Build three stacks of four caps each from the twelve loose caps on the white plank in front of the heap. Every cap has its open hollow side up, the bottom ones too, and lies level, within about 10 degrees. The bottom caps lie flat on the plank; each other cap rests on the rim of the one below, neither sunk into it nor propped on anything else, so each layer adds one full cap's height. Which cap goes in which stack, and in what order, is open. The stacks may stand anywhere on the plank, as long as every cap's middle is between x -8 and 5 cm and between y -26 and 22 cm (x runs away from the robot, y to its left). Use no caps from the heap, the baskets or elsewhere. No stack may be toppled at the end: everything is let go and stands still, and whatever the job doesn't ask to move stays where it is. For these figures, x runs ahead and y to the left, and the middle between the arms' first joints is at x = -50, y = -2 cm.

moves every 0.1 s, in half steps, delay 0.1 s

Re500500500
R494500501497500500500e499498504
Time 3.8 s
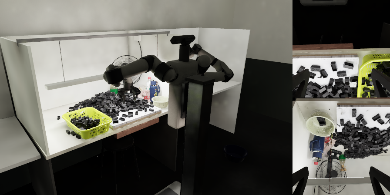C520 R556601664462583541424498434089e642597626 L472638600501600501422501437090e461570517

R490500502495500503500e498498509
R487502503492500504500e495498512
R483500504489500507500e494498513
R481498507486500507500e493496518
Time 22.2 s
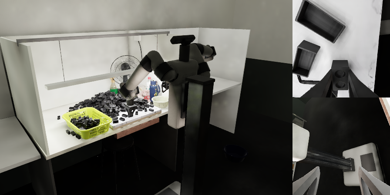C520 R537638659463551422454563563057e616562653 L469689652500600500555500417021e472606570

R470502501487508500500 L494496495
R475500502492506501500 L495496493
R477502502490506499500 L495488493
R473502504490508499500 L498478496
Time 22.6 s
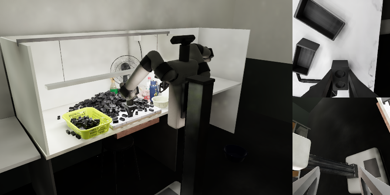C520 R532638659459545421457567560057e613565655 L469689652499600500555500417021e471606570

R471502504489508501500 L500472497
R469502503487508500500 L503470497
R471504504488508498500 L504472493
R476504504492506501500 L502478491
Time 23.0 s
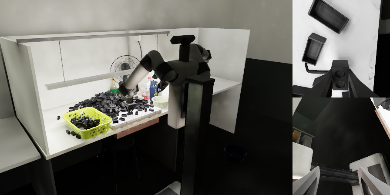C520 R526638661455539420461572557057e610569657 L468684653499600502555502417021e470604569

R475504502492506501500 L505484491501500493500
R473506504490508499500 L506488489505500488500
R471506504488508498500 L502486491509500489500
R469506506488508498500 L501488493509502489500
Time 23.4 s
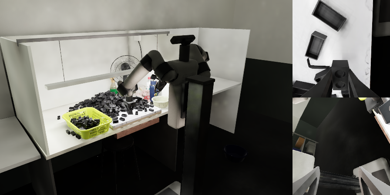C520 R521638661451533419464576554057e606572658 L468680652503600504555502417021e468603566

R469506506489508501500 L505490494510502488500
R475504502492508501500 L504490495508500491500
R477506502491508498500 L505490494508500491500
R474506507490508499500 L508488496510502491500
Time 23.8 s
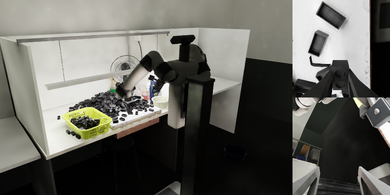C520 R515638662447527420466580550057e603576659 L468678652509599511555504417021e466604561

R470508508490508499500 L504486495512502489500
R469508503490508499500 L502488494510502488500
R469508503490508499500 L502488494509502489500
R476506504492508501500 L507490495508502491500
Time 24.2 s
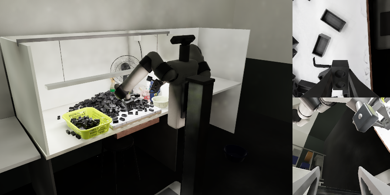C520 R509638664442522421469584546057e599579660 L468675652516597519554507416021e465604556

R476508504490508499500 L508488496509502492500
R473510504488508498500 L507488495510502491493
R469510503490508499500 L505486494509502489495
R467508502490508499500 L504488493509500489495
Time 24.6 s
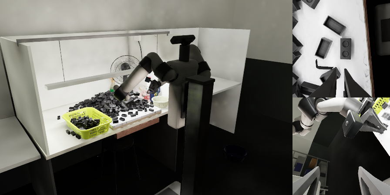C520 R504639665438516423472587541057e595582661 L469673652522594525554510416009e465605553

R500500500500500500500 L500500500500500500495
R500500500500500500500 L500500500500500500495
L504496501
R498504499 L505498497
